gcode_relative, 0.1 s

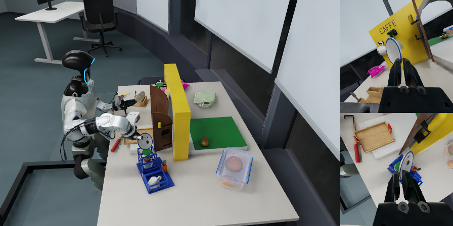R 289 -265 201, 33 46 -82, 90 -43 12, 5. L 256 168 123, 97 3 26, 14 -88 -45, 5. Camera 367 -1108 909, 6 82 -57, 100 -8 0

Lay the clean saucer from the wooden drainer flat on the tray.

T1 G91 G1 X1.8 Y-7.7 Z-2.7 A1.2 B0.5 C-2.2 S0.0
T2 G91 G1 X-0.2 Y-12.5 Z-0.5 A2.1 B-0.7 C-1.3 S0.0
